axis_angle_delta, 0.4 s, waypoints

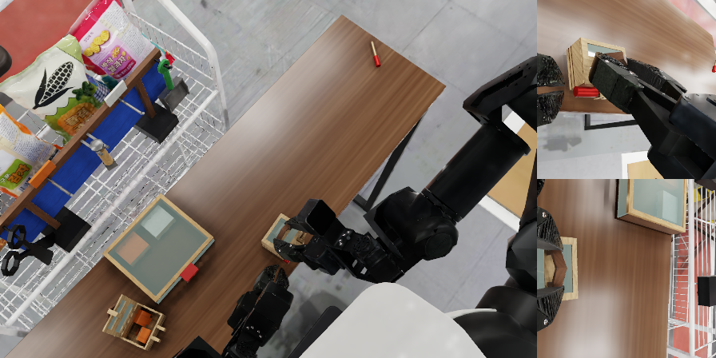R 327 -189 74, 69 7 -72, 10 -99 1, 37. L 287 -125 54, 25 -73 -64, -97 -12 -23, 4. Camera 169 43 1054, 24 -29 -93, -76 -65 0

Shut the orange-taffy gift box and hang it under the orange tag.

right position: 5.0 0.3 6.0; rotation: 0.54 -0.84 0.12 0.5; gripper: 0.0
left position: 1.9 5.5 5.0; rotation: 0.21 0.58 0.78 14.2; gripper: 5.0
